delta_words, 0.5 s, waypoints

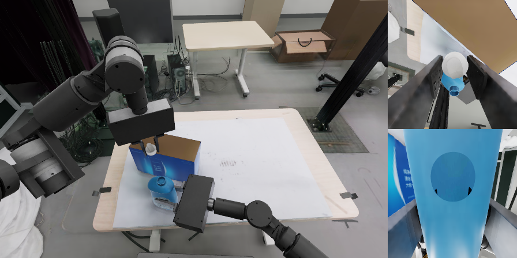R -104 603 249, -94 19 28, -28 0 -96, 42. L -133 463 333, 0 100 -2, 92 1 38, 30. Base. Head 2 48. Camera 696, 0 75 67, 100 0 0

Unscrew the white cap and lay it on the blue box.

R tipaway 0 close 11 L left 34 down 19 away 76 tipaway 0 close 7 B500500500 E500499
